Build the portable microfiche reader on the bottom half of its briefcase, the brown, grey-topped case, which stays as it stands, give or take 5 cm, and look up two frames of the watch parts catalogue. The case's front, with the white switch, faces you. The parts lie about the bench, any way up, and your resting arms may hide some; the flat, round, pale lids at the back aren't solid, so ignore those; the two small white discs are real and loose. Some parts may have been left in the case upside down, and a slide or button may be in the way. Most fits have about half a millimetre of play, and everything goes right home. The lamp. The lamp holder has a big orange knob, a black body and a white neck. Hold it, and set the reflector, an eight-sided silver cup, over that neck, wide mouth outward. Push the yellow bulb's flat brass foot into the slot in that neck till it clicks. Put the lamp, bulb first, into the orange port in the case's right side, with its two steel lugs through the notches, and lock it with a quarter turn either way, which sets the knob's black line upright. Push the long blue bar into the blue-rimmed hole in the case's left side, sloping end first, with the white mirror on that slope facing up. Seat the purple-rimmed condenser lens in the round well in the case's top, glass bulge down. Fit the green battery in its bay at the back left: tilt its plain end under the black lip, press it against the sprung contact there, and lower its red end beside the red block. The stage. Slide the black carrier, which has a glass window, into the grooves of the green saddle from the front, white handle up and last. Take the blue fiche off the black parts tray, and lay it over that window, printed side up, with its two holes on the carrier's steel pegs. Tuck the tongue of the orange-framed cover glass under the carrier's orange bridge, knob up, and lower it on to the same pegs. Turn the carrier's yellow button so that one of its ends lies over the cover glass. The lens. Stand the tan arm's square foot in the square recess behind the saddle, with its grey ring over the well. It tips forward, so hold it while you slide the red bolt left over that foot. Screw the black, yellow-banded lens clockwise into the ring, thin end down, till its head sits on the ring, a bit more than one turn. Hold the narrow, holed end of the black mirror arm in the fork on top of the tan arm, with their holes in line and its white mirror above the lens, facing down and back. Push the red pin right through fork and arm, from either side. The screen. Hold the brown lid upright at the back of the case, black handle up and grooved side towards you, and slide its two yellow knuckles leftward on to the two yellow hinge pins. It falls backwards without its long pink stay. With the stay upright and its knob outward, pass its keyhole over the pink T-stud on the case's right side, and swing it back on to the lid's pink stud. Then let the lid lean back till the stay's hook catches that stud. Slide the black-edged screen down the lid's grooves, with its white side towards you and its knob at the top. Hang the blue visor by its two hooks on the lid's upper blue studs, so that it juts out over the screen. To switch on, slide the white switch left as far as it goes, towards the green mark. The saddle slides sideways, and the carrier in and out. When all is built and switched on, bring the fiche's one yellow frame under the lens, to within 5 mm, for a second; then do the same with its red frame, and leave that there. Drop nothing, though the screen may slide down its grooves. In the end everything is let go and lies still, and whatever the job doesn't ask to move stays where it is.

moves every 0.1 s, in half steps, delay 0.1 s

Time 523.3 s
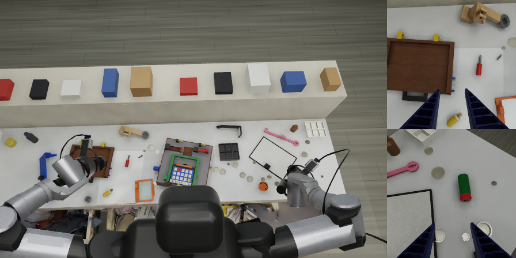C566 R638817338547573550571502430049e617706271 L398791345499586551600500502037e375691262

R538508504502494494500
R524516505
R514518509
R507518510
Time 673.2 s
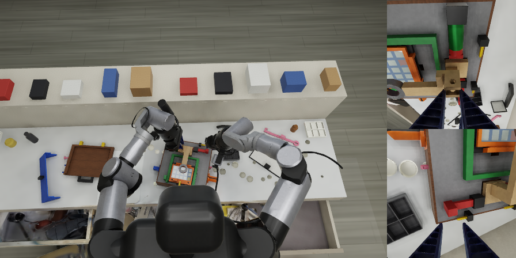C566 R524808364469595505407468519029e583707312 L492805366527596496518499598021e441734312

L500506498e498492504
L500508500e498492504
L500500500
L500500500
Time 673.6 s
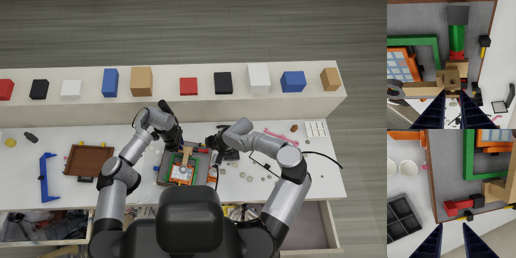C566 R524808364469595505407468519029e583707312 L492805365527596495518500598021e441733312

hold
hold
hold
R498506500
R496512500
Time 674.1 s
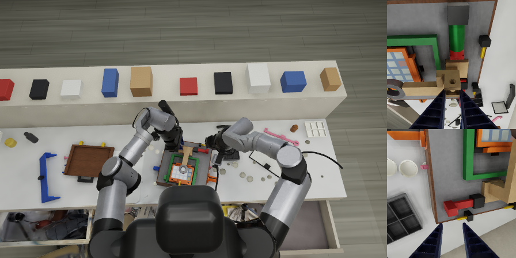C566 R523808364469595505407468519029e583707312 L492806365526596496518499598021e441733312

R498514500
R500514500500498498500
R500514500
R498516500
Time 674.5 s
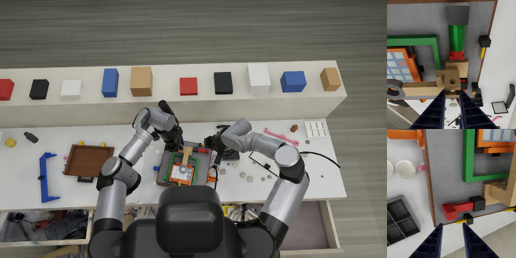C566 R522810364469595505407468518029e582709313 L492805365527596496518500598021e440733312

R500516500
R500512500
R500512500
R498514502
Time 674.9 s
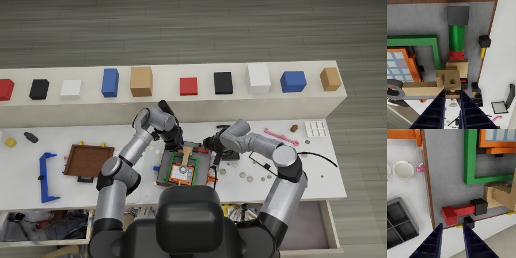C566 R522812364469595505407468518029e581710313 L492806365527596496518500598021e440733312

R500516500
R500514500e500518498
R500514500
R496510500
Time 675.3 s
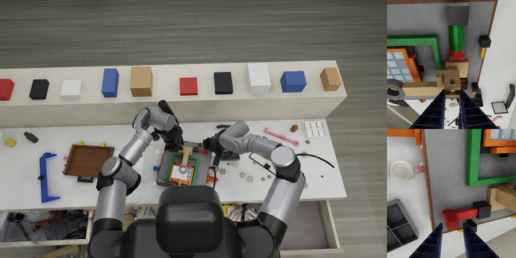C566 R521815364469595505407469517029e580713314 L492806365527596496518500598021e440733312

R494508502
R492506504
R490506503
R490506503
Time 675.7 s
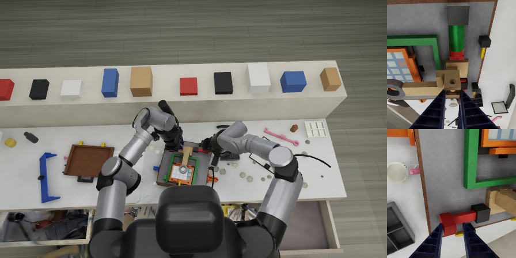C566 R519817365469595505407469518029e579714314 L492806365527596496518500598021e440733312

R492504502
R492502502
R490500501
R486500503
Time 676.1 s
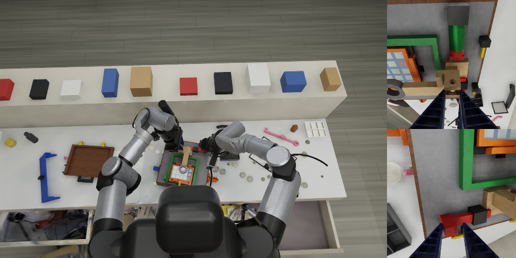C566 R518817365469595505407469518029e577715315 L492806365527596496518500598021e440733312

R484500503
R500500500
R500500500500500500500
hold
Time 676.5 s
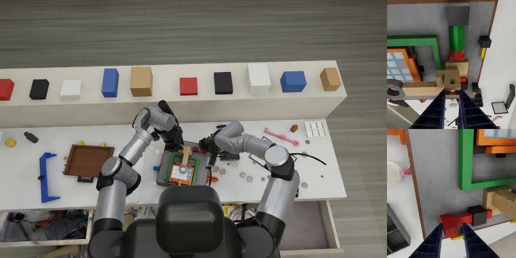C566 R517818365470595505406470518029e576715315 L492806365527596496518500598021e440733312

hold
R496498500
R492498502
R490498501
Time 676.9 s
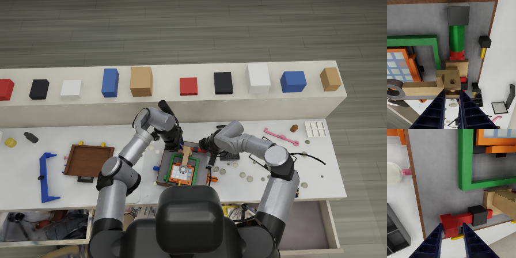C566 R517818365470595505406470518029e576715315 L492806365527596496518500598021e440733312

R488498503
R486498503
R482496503
R480496503
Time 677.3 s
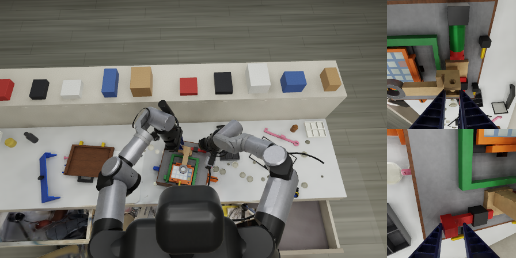C566 R517818366471596504406471519029e575716316 L492806365526596496518500598021e440733312

R480494503
R490496501
R490498501502500502500
R488496503
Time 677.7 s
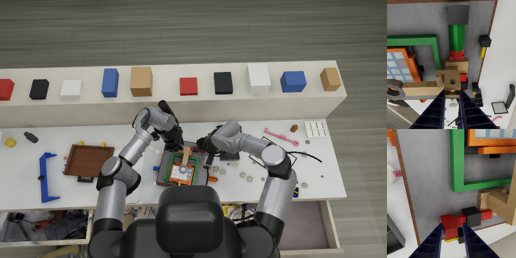C566 R514818366470595505406470518029e574716316 L492806365527596496518500598021e440733312

R490498501
R490498501
R488498503
R488498503
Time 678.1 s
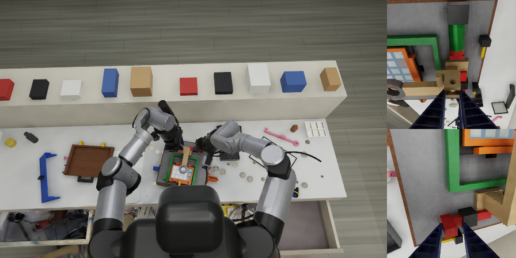C566 R513818366470595505407469518029e573716316 L492806365527596496518500598021e440733312

R490496501
R488496501
R486496503
R486496503500498504500
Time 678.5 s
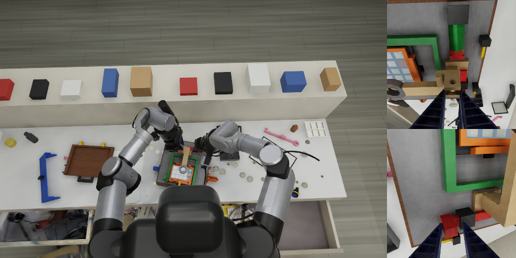C566 R512818366470595505406470518029e572716317 L492806365526596496518500598021e440733312

R484496503
R486496503
R486496503
R488494501
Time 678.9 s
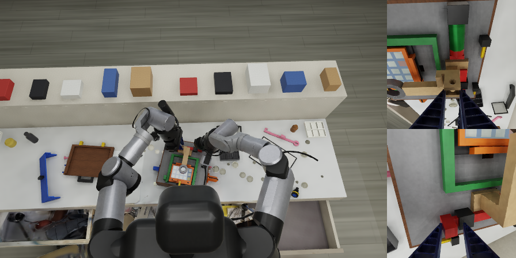C566 R512818366470595504406470518029e572717317 L492806365526596496518500598021e440733312

R488494501
R488494501
R488494501
R488494501
R488494501
R488494501 L500500500500500500514
R488494501 L500500500500500500510
R488496501 L500500500500500500507
R496498502
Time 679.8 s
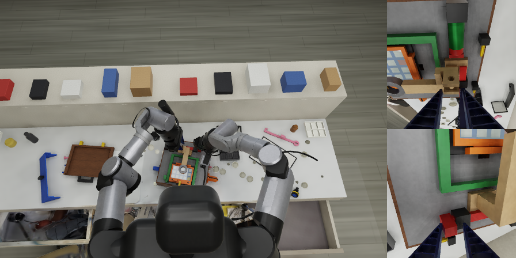C566 R510818367469595505407468517029e571717317 L492805366527596496518499598029e440733312

R496498500
R494498500
R496498500
R496498500
R496498500
R496498500
R496498500
R496498500
R496498500
R496498500
R494498500
R494498500
R492498502
R492498502
R492498500
R500500500
hold
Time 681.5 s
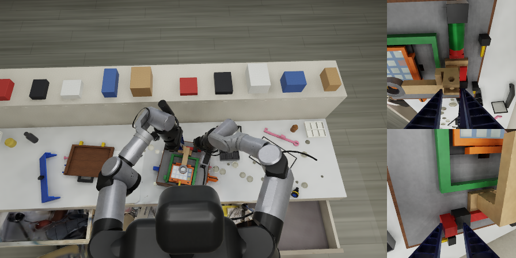C566 R510818367469595505407469518029e571717317 L492805366527596496518499598029e440733312

hold
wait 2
L494476502
L486454501
L470448500506510502500
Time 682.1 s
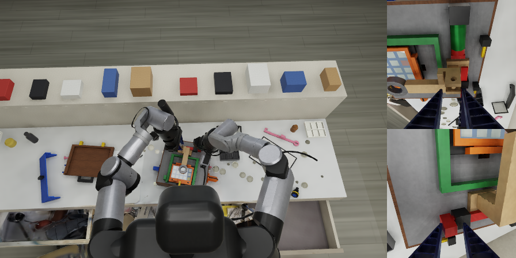C566 R510818367469595505407468517029e571717317 L491804365526596495518500598029e440733312

L456456494512522505500
L447484487514528509500
L447506483515532511500
L445518479515534511500
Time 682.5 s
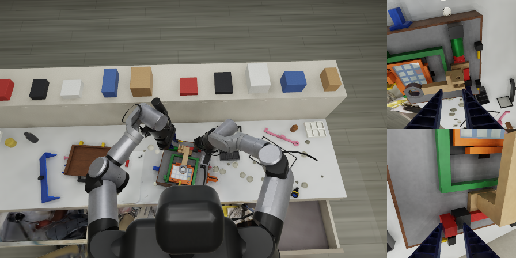C566 R510818367469595505407468517029e571717317 L482796365522597499530494595029e430731312

L445518479515534511500
L445516479515532513510
L447516481515532511510e439496479
L447516481515534511506e439494477
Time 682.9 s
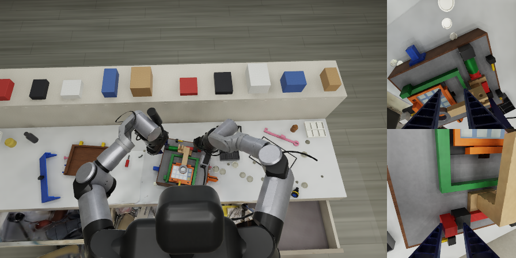C566 R510818367469595505407468517029e571717317 L469800360513599507555487582036e417734307

L443518479515532513500
L447516479517532511500
L445516479515534511500
L447516479515534511500
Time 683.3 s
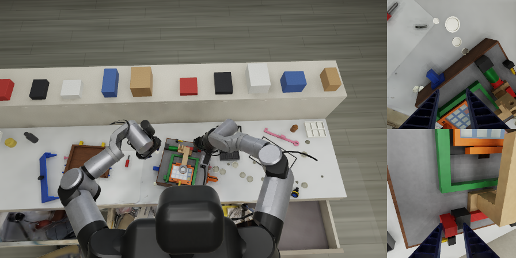C566 R510818367469595505407468517029e571717317 L457804357507598516575484565039e405733301

L447518479515532511500
L447518477515532511500
L447518479515532511500
L447516479515532511500
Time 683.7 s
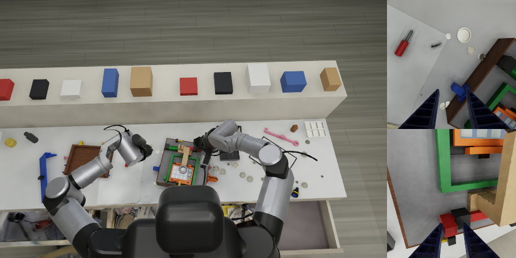C566 R510818367469595505407468517029e571717317 L445807353504596527589484543039e394732292

L447516477515532513500
L447518477515532513500
L447518477513532511500
L445518477513532511500
